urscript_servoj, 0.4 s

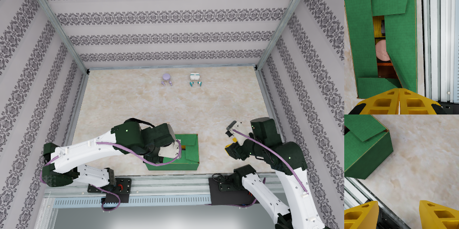R joints 16 37 63 -84 -14 -21, 110 -231 243, 42 39 -82, 67 -74 0, 40. L joints -73 76 85 -80 -4 21, 81 50 246, 14 -27 -95, -98 8 -17, 0. Camera -151 2 956, 49 0 -87, -2 -100 -1
servoj([0.2866, 0.6376, 1.0948, -1.4586, -0.2431, -0.3640]) # right
rq_move(145) # right
servoj([-1.2698, 1.3303, 1.4774, -1.3949, -0.0723, 0.3709]) # left
rq_move(255) # left

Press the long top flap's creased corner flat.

servoj([-1.5160, 1.4554, 1.2670, -1.3681, -0.2454, 0.0455]) # left
